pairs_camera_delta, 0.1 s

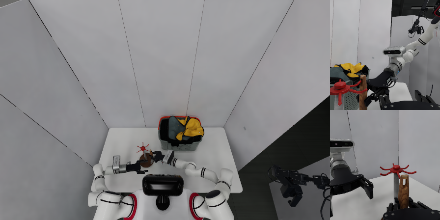R -101 347 1105, -84 -10 53, 45 -68 58, 24. L -135 401 1016, 99 -8 10, 13 73 -67, 63. Camera 1257, -2 -65 -76

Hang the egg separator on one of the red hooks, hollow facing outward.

R: position x=-11 y=-2 z=+1 rotation rx=+0.9 ry=-0.3 rz=-0.5 grip=-24 | L: position x=+0 y=+0 z=+0
